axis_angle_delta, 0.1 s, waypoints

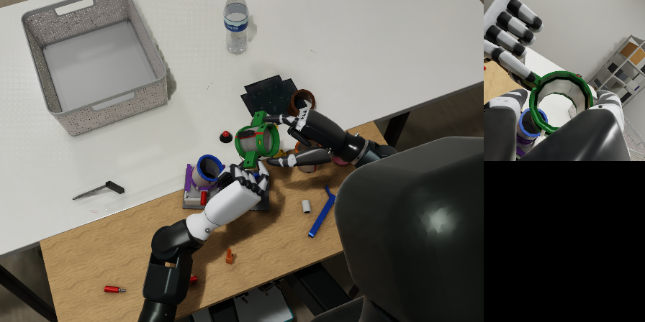R 452 -57 253, 27 96 -1, 77 -21 61, 70, tips -18 27 218, -12 110 212, -21 60 145, -42 70 137, -64 81 133. L 430 -16 229, 68 -73 -12, -51 -58 64, 23, tips 24 95 184, 18 140 182, 26 99 132, 45 106 120, 66 117 112. Camera -4 184 1107, 44 -18 -88, -38 -93 0

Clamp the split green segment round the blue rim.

right position: 0.0 0.0 0.0; rotation: -0.04 0.97 0.22 0.4; gripper: 7.7; thumb: 0.0 0.0 0.0
left position: -1.3 5.9 3.9; rotation: 0.87 -0.28 -0.40 6.4; gripper: 0.0; thumb: 0.0 0.0 0.0
